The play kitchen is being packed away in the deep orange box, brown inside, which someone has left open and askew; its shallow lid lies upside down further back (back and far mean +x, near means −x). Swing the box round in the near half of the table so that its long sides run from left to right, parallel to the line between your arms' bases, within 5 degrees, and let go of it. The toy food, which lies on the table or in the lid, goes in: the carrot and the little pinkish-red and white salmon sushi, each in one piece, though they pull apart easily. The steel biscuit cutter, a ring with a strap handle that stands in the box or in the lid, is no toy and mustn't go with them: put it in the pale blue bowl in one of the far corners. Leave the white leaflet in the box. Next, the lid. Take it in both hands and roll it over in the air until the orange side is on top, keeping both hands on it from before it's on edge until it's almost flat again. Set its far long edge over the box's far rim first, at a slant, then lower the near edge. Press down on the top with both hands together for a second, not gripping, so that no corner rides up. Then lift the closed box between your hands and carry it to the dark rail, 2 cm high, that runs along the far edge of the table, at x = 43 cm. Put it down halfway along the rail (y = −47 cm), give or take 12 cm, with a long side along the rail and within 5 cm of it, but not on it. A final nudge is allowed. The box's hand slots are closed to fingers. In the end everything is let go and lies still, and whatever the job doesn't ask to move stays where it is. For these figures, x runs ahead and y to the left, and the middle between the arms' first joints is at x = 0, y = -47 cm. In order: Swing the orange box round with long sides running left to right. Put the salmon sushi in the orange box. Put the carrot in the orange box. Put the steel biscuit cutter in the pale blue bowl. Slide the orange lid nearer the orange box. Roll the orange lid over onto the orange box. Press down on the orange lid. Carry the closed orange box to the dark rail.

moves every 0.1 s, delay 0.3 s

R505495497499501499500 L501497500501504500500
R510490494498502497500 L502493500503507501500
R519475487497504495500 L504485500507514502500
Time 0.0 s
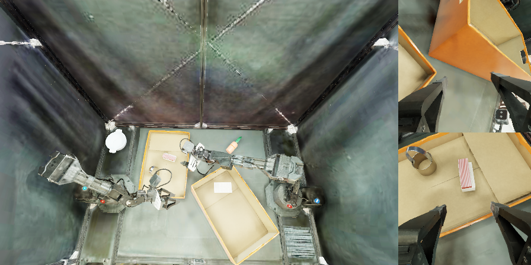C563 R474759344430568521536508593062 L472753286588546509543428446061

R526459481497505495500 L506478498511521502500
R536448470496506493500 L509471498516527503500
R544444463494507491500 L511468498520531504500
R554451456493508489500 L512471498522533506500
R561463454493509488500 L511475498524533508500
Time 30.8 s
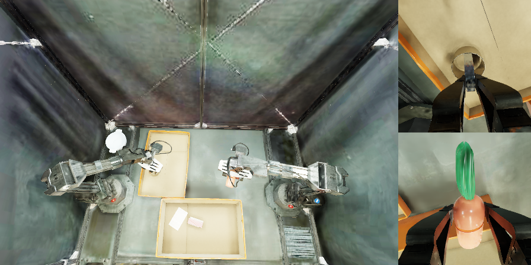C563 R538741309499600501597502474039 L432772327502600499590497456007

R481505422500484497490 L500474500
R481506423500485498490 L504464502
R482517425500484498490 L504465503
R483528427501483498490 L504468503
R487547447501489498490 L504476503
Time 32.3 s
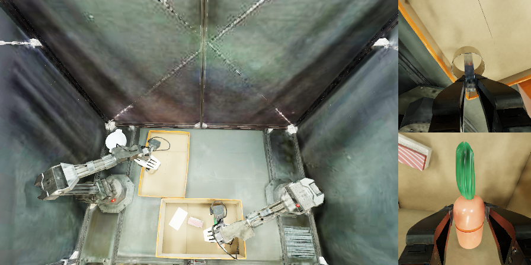C563 R522766249496600499599504516039 L431759326500600497590499456007

R506510502502500497490 L503494502
R506510502501500496490 L504494503
R505510502501500497490 L504494502
R505510502501501497490 L504494503
R505510503501501497490 L504494503
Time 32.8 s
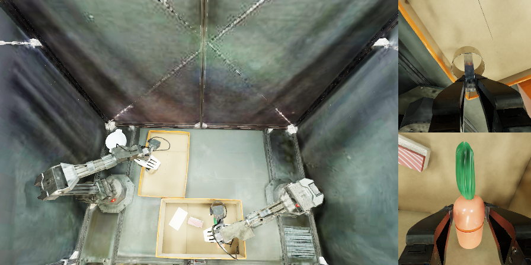C563 R522767249496600500599504516039 L431758326500600497590499456007

R505510502501500497490 L503494502
R505510502501500497490 L504494502
R505510502501500497490 L504494502
R505510503501500497490 L504494503
R505510503501500497490 L503494503
R505510503501501497490 L504494502
R505510503501501497490 L504494503
R505510503502500497490 L504494503
R505510503501500497490 L504494502
R505510502501500497490 L503494502
R505510502501500497490 L504494502
R505510502501501497490 L504494502
R505510502501500497490 L504494502
R505510502501500497490 L503494503
R505510502501500497490 L504494502
R505510502501500497490 L504494502
R505509502501500497490 L503494503
R504508502501501497490 L504494502
R503505501 L504494502
R502504502 L504494502
R501503501 L504494502
R501503501 L503494503
R502503501 L503494503
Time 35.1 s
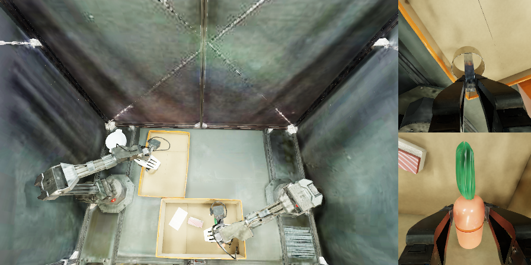C563 R523769249498600500599502516039 L431758326500600497590499456007

R502503501 L504494502
R501502501 L504494502
R501510501 L503485503501495498493
R502518501 L503475503501490498493
R502525501 L493472511501480498493
R502526501 L482473518502472498493
R502527501 L463479532502468498493
R502527501 L449485542502469498493
R502523502 L441491547501467499493
R502518502 L439495547501466499493
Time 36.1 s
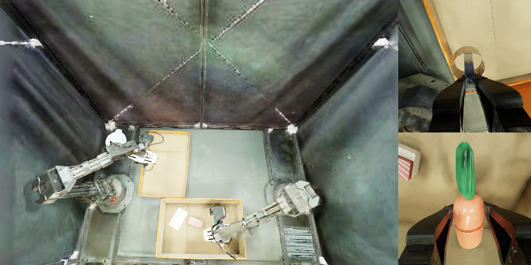C563 R523776249498600500599501516039 L426751330501600498598499480007

R502512502501500499517 L439496546501465499493
R503507502501500499517 L439496547501465499493
R503504502500500499512 L439496549502466499493
R503504502 L439496550502467500493
R503494502 L441499549502467500493
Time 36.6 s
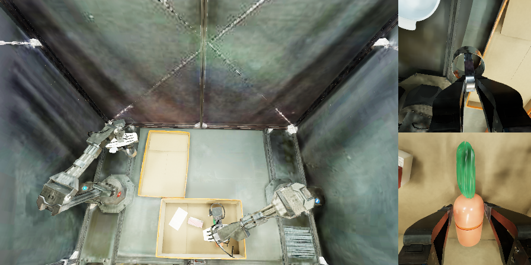C563 R523783249498600500599502516048 L400749350502600499595499532007

R502484502 L441503548502467500493
R501464501 L459516534502469500493
R498445499 L476527521502472500493
R496428500499502503500 L492534511502484500493
R496420500499503503500 L498538504501493500493
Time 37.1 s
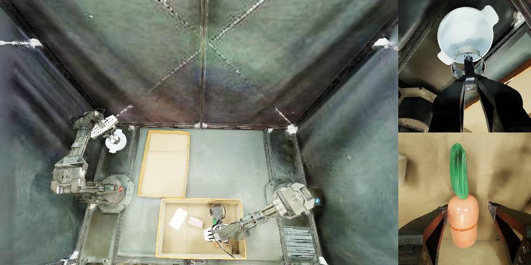C563 R524782250501600501599499516055 L374751369502600499566499575007

R489420513499504503506 L499534501
R482425525500505503506 L500528500
R470447546500506503500 L500521499
R462466561500505503500 L500517500
R457482569500505503500 L500509500501499500527
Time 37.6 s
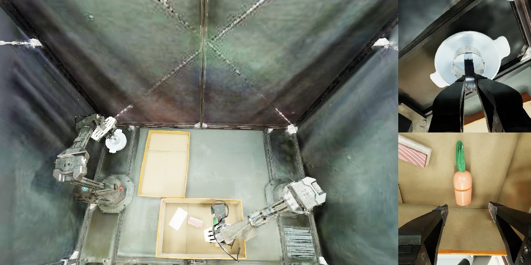C563 R523753251500600501599500514059 L370766374502600501551499586007

R456494571500505502500 L500504500501499500527
R456498569500505502500 L500500500501499500520
R457499568500504502500
R457499568500504501500 L500490499
R457499568500504501500 L500481499
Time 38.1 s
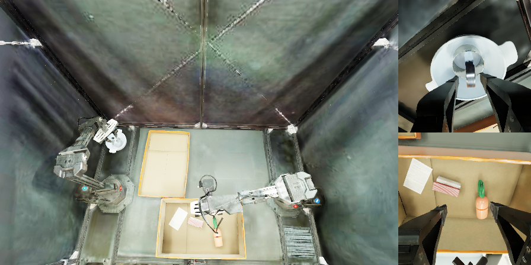C563 R506742276496600500600503507060 L369772374502600501551498586031

R459506567500505502500 L502470500501504500528
R460513566500505502500 L502461504503508499528
R469529552500505502500 L520469501504520499516
R478544538500504502500 L538480496504529498500
R487546520500503503500 L558492493504534498500
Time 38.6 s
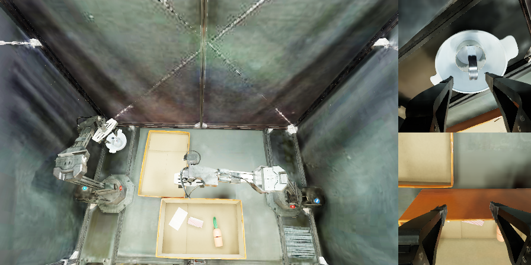C563 R487744305495600501600505502060 L370767372502600499553500585051

R494546508 L568501489502533497500
R499536503 L570504489502534497500
R500528502500502500500 L570506489502534497500
R501518502 L565507490503532497500
R501512503 L560509491502529498500
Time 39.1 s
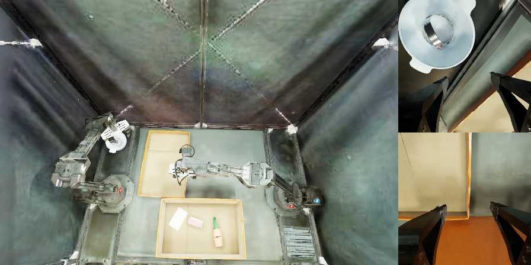C563 R480763317493600501600507497060 L390763369505600500584496554060

R502507503 L543510493501525498500
R502503503 L530509495501523498500
R501500502 L515505500501516498500
R501499502 L508504501501512498500
R501499502 L504502501501506499500
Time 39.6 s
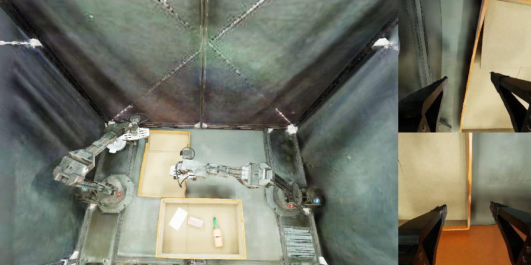C563 R480770317493600501600507496060 L414767365508600499599492510060

R501499502 L504500501
R501499503 L503499500
R501499502 L503499499
L503499499
L503499499
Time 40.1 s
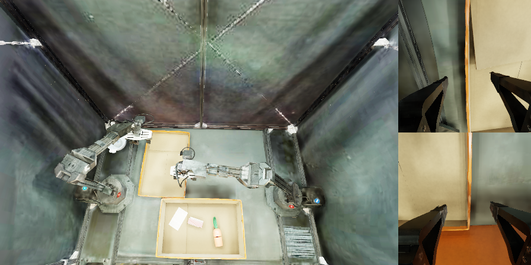C563 R480770317493600501600507496060 L417769365509600499600491498060

L502499499
L502499499
L502499500
L502499500
R500498501 L502499500
R500498502 L502499500
L502499500
R499498501
R499498501
hold
R499498501
R499498501
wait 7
R499507500500500501484 L500506500500500500484
R499515500500500501484 L500514499500500500484
R500527500500500500491 L499526498500500500491
R501535499 L498535497
R501538499 L498535497
R502537499 L498531497
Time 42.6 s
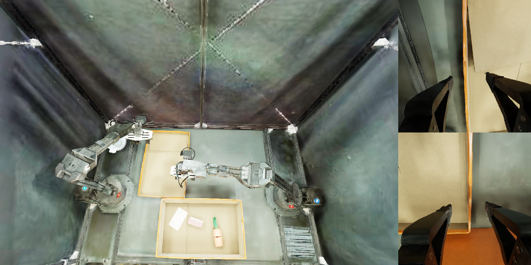C563 R480772317492600501600508495046 L417771366509600501600491497046

R502529499500500499484 L498523496498500501484
R502522499500500499484 L498517496498500501484
R502515499499500498491 L497511496498500501491
R502511499 L497507496
R503508499500499498470 L498505496499500500469
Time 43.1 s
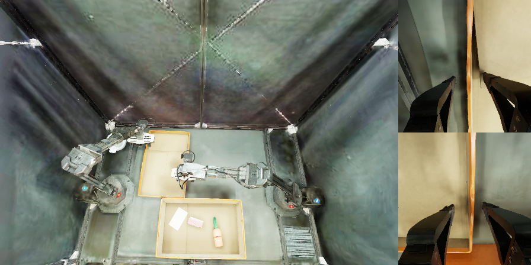C563 R479783317491600501599509495035 L417782366509600501600491497035

R501506499500499499470 L498505496499500500470
R501506499500499499483 L498504496499500501484
R501506499500499499494 L499503496498499501495
R501506499500499499494 L498504496498499501495
R501506499500499499494 L499504496498499500495
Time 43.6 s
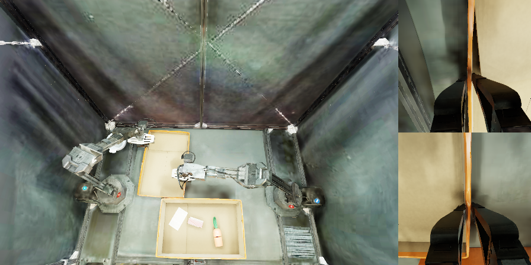C563 R480785317492600501600508495006 L417783366509600501599491496005

R501506499 L499504496
R501506499 L499504496
R501498499 L499497497
R502491499 L500491496
R504481500 L502482498
R505473502 L506475502
R506469503 L509474505
R506471503 L510476506
R504480502 L507484505
